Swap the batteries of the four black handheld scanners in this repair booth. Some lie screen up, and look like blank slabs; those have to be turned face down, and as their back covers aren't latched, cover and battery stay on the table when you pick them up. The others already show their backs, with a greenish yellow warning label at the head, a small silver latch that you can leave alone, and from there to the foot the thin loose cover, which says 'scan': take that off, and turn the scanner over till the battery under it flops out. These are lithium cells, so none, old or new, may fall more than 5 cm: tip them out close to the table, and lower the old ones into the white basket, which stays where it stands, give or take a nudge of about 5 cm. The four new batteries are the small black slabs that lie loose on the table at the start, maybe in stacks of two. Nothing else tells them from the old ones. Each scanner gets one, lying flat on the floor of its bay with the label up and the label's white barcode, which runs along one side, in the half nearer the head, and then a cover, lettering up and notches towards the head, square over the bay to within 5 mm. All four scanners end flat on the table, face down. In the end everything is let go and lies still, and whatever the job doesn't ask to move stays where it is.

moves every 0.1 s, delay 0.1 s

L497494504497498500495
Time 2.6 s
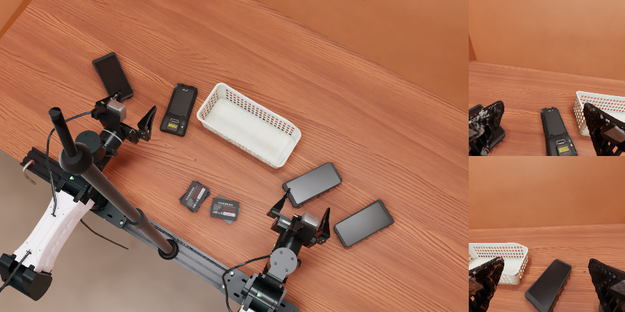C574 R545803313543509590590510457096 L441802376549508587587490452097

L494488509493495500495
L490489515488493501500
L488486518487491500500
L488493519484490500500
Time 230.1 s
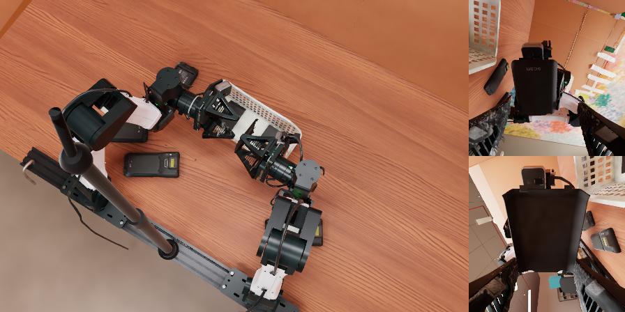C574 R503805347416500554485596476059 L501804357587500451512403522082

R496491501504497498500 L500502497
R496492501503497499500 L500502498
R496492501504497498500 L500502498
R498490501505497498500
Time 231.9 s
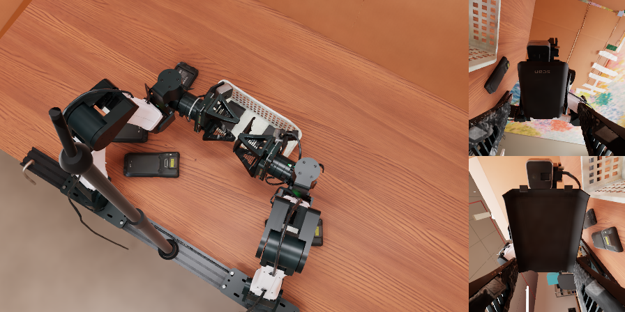C574 R502803348414500551486597478059 L502805355586500449513403522082

L513492503502499498500
L514492504503498497500
L513493505502497498500
L510495506501497499500
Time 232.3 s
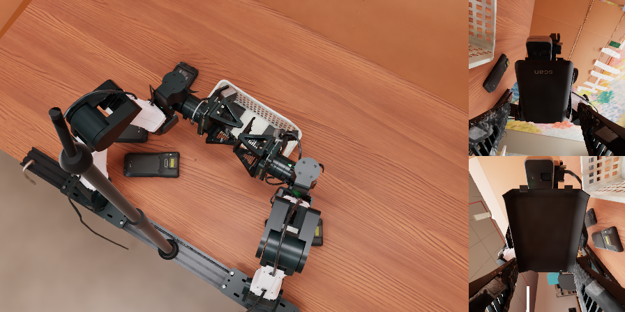C574 R502803348414500551486597478059 L504805353585500447513403521082

L509496506501497499500
L508499504500497499500
L507500504500497500500
L506498505500497500500
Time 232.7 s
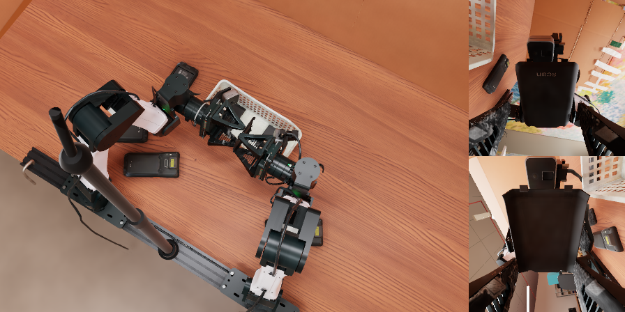C574 R502803348414500551486597478059 L505806352585500447513403521082

L505497506500497500500
L505496506500497500500
L505496506500497500500
L504496506501497499500
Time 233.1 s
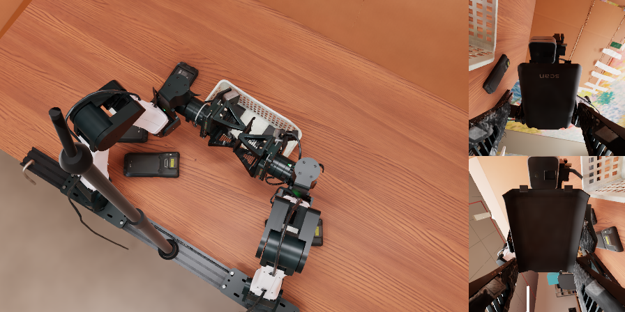C574 R502803348414500551486597478059 L505807352585500447514403522082

L504495505501497499500
L503495504
L502495503
L502495502
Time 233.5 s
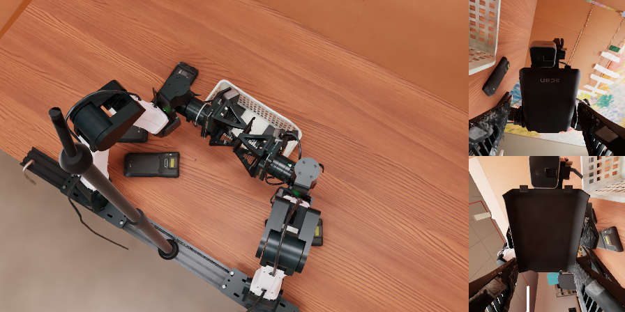C574 R502803348414500551486597478059 L506807353586500450514404523082

L501495501
L500496500
L500497499
L500497499
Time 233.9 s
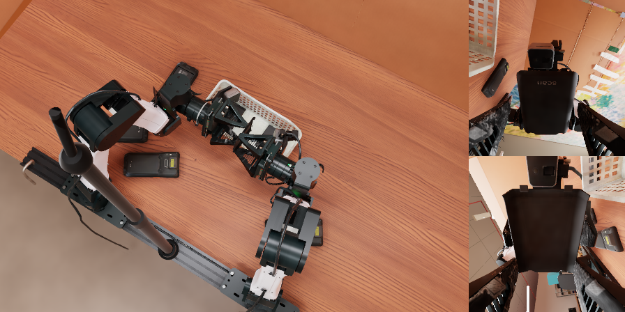C574 R502803348414500551486597478059 L506806353587500450513403523082

L500497499
L499497500
L499497500
hold
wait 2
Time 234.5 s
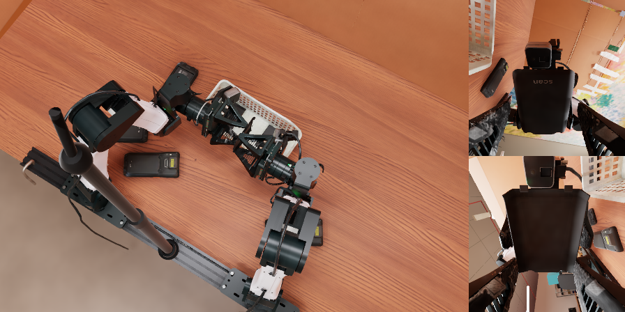C574 R502803348414500551486597478059 L506805353587500450513403522082

hold
L500501500500501500470
L500500500500501500470
L500501500500500500486
L500500501500500500493
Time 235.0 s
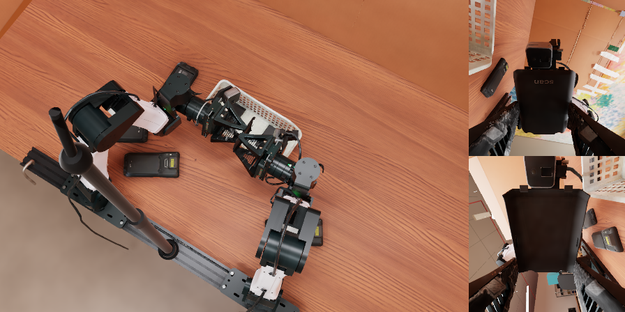C574 R502803348414499551486597478059 L506806353586500450513403522059

L500501501500500500493
L500500501500500500493
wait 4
R500501500499500500522
R500501500500500500523
R500500500500500500513
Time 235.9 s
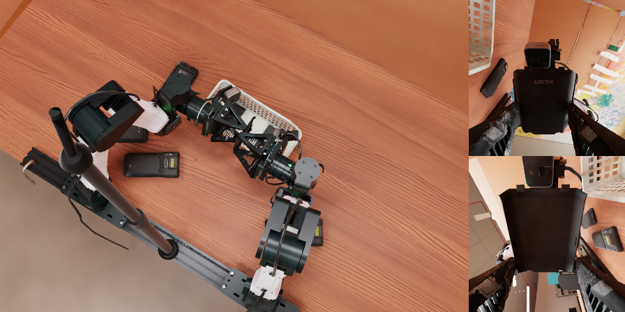C574 R502803348414500551486596477074 L506805353586500450512403522059

L499502498
L499502499
L499502499
R506499496501500500500 L499502499
R512498492 L499502499
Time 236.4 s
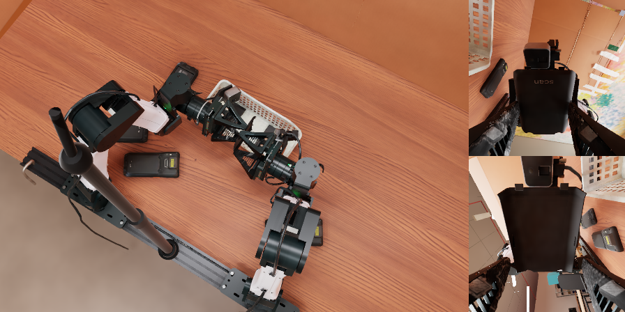C574 R502803347414499551486597478081 L507805354586500450512403522059

R518499490 L494498502501500499490
R521501489 L488494504502500498490
R516499488500505499500 L485495508504495499504
R511499487501511498500 L483497512506489499500
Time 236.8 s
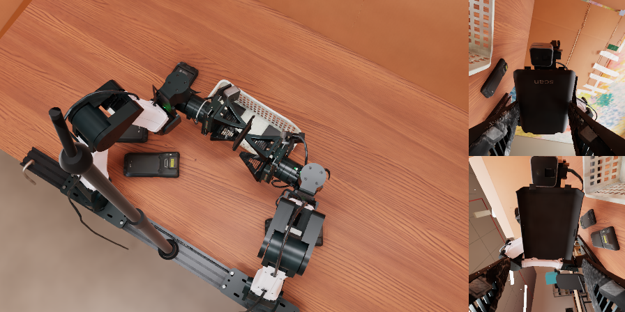C574 R506802345414499552487597480081 L505805355587500450512403521059

R510500487503517493500 L482504516508484501490
R514502491504522490500 L483511522510479503490
R517505494506525485500 L483514527512477505504
R519507496505525482500 L483514529515476506500
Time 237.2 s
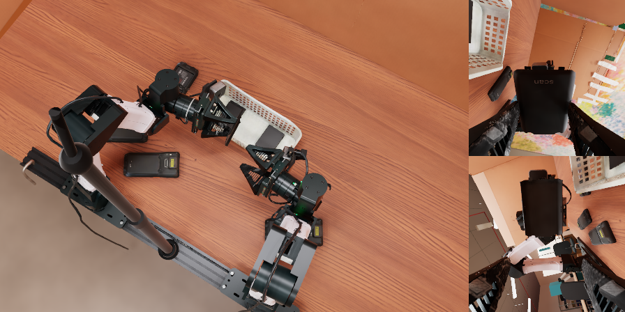C574 R507803338422504562486596476081 L500806359593506463514403520059

R521509496502524479500 L484506533518477507490
R522508497501522476500 L485500536519478509490
R524501500501519473500 L485495537521480510504
R525496502501516471500 L485491538523482512500
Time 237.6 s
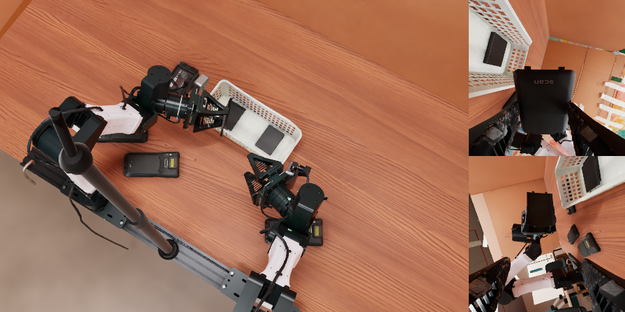C574 R509805334437519575495596472081 L494810367597520484523404515059

R525493503500512469500 L485489539523485514490
R525490504500509468500 L485487539524487515490
R522494501498505469500 L484489539524489517504
R519497500496502470500 L483490537523491519500
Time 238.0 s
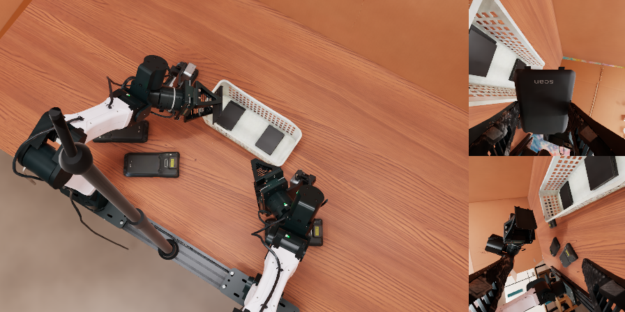C574 R513807330452540578514591462081 L488810375592539501539408507059

R518500500494499471500 L483497537520494521490
R518501500492497472500 L483502538518496523490
R517501499491494472500 L483503537517499523504
R517502499491493473500 L482506536515501524500
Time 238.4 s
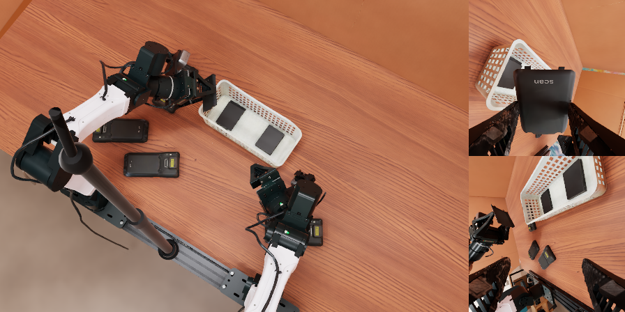C574 R516809327462560570536580451081 L483809383580559511560420499059

R517502499491491474500 L482505534514503525490
R516502499491490476500 L482503534513505525490
R516502499490488477500 L482504533512507524504
R515501498490487478500 L481506533511508524500
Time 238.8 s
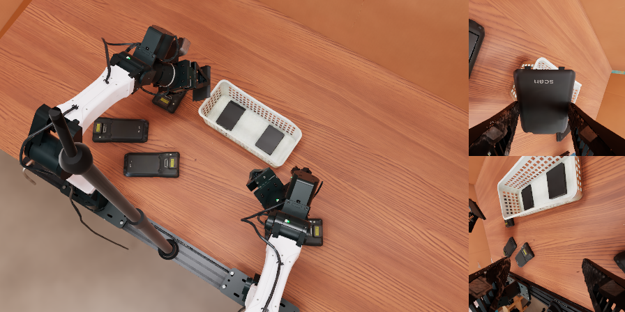C574 R518812323469576557556563446081 L478810390563577513578438490059

R515501499490486478500 L481512531510509524490
R514501499490485479500 L481515531509511524490
R514502498490484480500 L481521530507512524504
R514502498489483481500 L480526529505513524500
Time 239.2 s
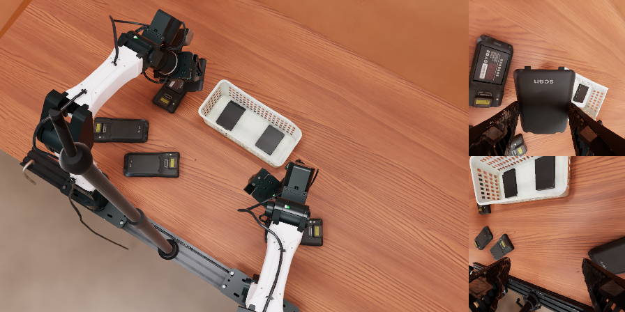C574 R519813320476588541574544449081 L473813397544589511588459479059

R514502498489483482500 L480532528504514524490
R513502499489482482500 L480536527503514524490
R513502498490482484500 L481538525502514522504
R513501499490482485500 L482537523501513520500
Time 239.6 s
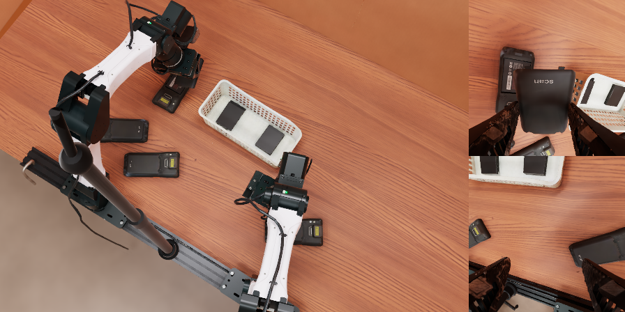C574 R520815317483596524588526459081 L469822404525597507591479465059

R512501499490482485500 L483533520500512517490
R512501499489482486500 L485529517500510514490
R511506494488483487500 L487525515500508512504
R510510491487484489500 L489522513500507510500
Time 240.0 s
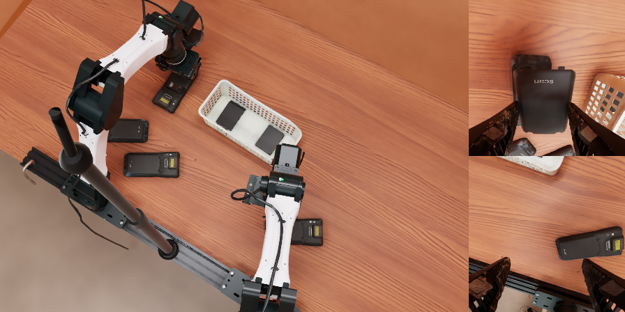C574 R522816314492599510596511474081 L465832408511599503589492455059

R508507494491489492500 L490519510500505508490
R508503499495493495500 L491518508500504507490
R507500502498497496500 L491518504499502506504
R505500503498498497500 L491518501498501506500
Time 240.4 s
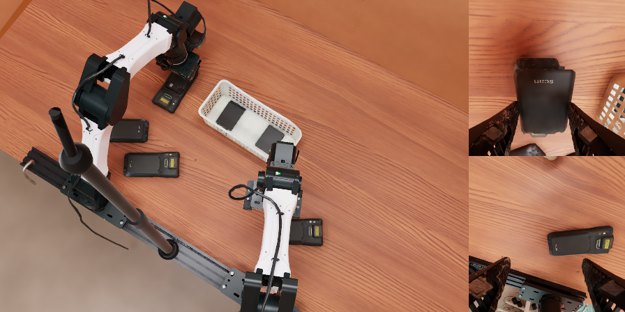C574 R523818312497600501599503485081 L464836410505600502586497450059

R505500503498499498500 L491518499498500505490
R504500503 L491518498498500505490
R503499503 L491517497497500504504
R503498503 L491520496497499504500
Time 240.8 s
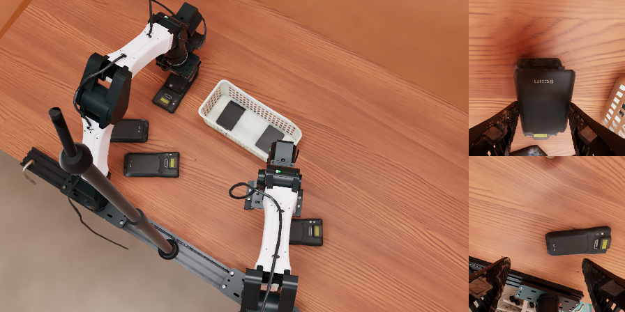C574 R523819312498600500599502486081 L463837410504600502586498449059

R502498502 L491523496497499504490
L491524496497499504490
L491523496497499504504
L491520496497499504500
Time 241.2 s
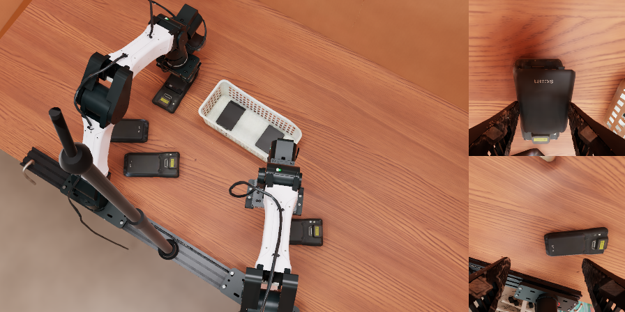C574 R524818313499600500599501486081 L463839410504600502586498449059

L491517496497499504490
L491516496497499504490
L491516497497499504504
L491516497497499504500
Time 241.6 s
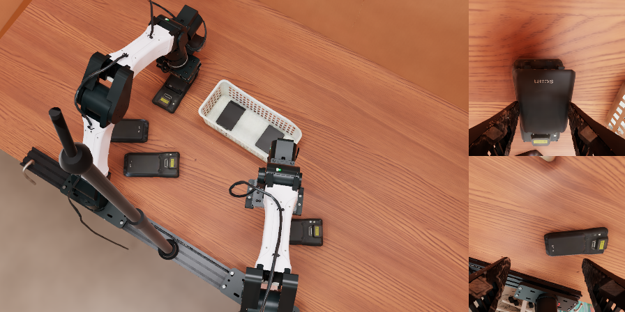C574 R524818313499600500599501486081 L463840410503600502586498449059

L492513497498499504490
L495507498
L498502500500500501504
hold
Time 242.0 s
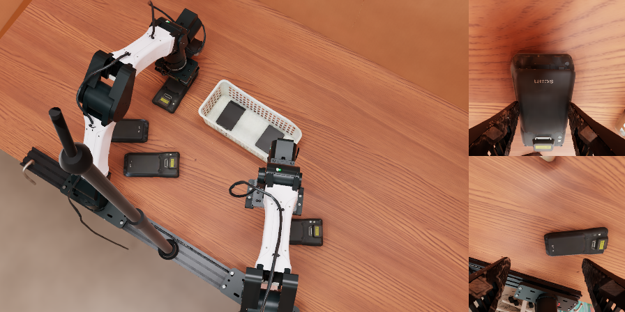C574 R524818313499600500599501486081 L461844409500600499586500449059

L500500500500500500490
hold
L501500500500500500514
L501500500500500500514
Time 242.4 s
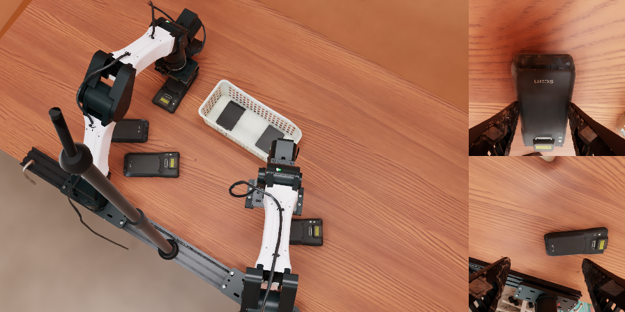C574 R524818313499600500599501486081 L461844409500600499586500449061

L501500500500500500509
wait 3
L504485507503500498500
L507470513507500496500
L508461513508500495500
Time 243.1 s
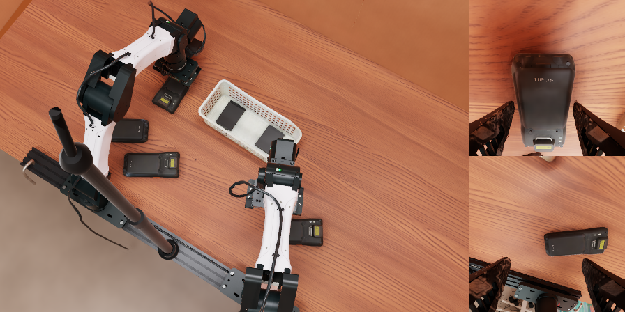C574 R524818313499600500599501486081 L461844409500600499586500449072

L507453512509500495500
L505454509508500495500
L505457509508500495500
L502468502505500497500
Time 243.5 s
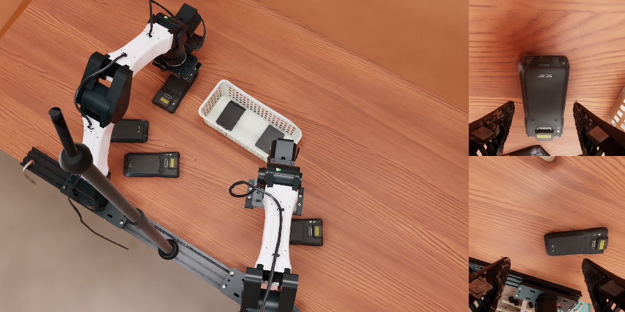C574 R524818313499600500599501486081 L461838410501600502586500449072

L498476497503500498500
L498480496503500498500
L498484496502500499500
L497489495
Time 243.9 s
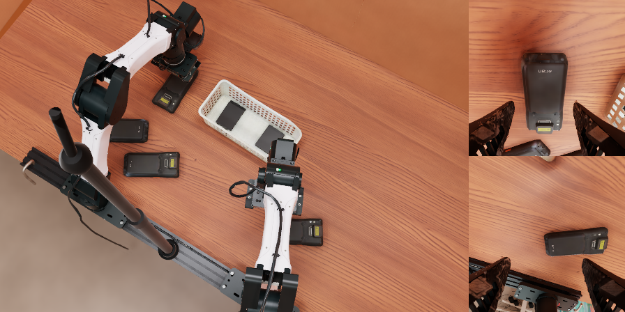C574 R524818313499600500599501486081 L461836409501600502586500449072

L497492495500500500500
L497494494
L498495496500500500500
L498497495499500500500
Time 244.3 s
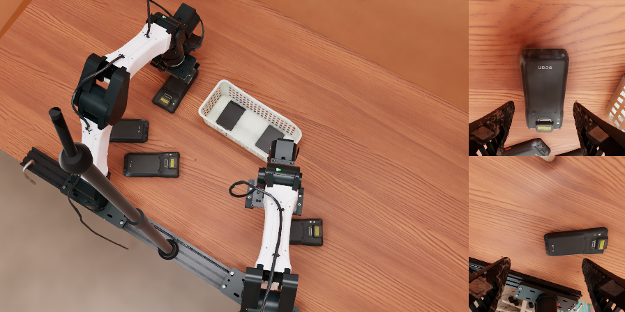C574 R524818313499600500599501486081 L460837408500600500586500449072

L498495497
L499495497
L499495497
L499495497
L499495497
L499495497
L499494498
L500494499
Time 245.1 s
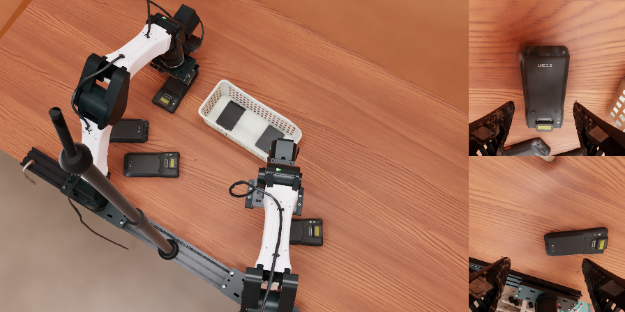C574 R524818313499600500599501486081 L460837407500600499586500449072

L500494500
L501494500
L501494500
L501495501
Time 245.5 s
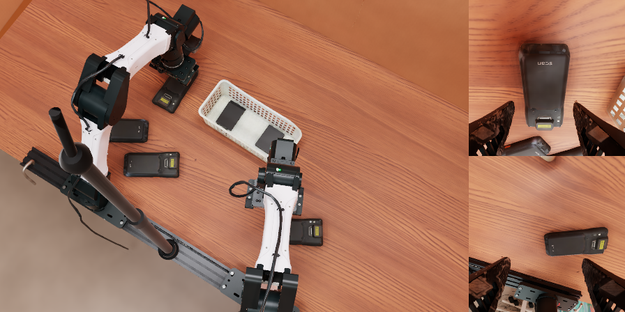C574 R524818313499600500599501486081 L460837407499600499586500449072

L500497500
L500500500
hold
hold
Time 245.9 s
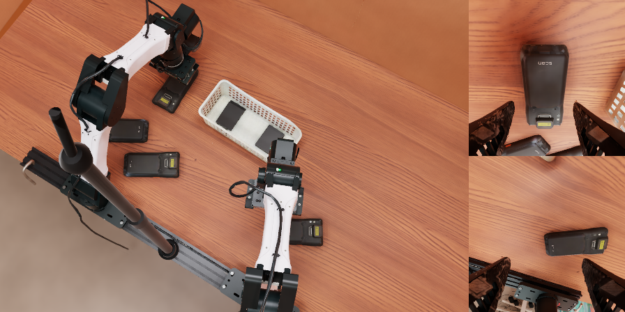C574 R524818313499600500599501486081 L460836407500600500586500449072

hold
hold
hold
hold
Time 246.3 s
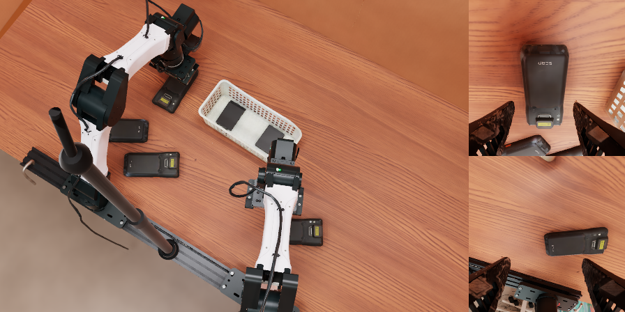C574 R524818313499600500599501486081 L460836407500600500586500449072

hold
hold
hold
hold
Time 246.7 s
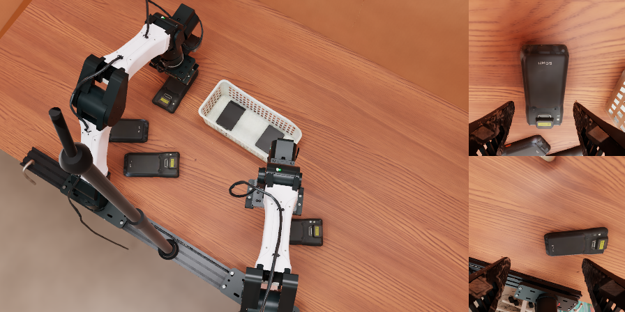C574 R524818313499600500599501486081 L460836407500600500586500449072

hold
hold
hold
hold
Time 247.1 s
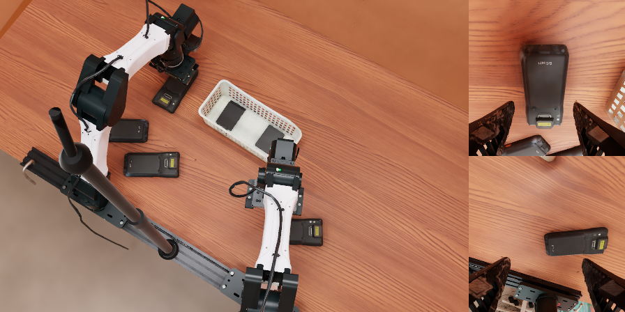C574 R524818313499600500599501486081 L460836407500600500586500449072

done
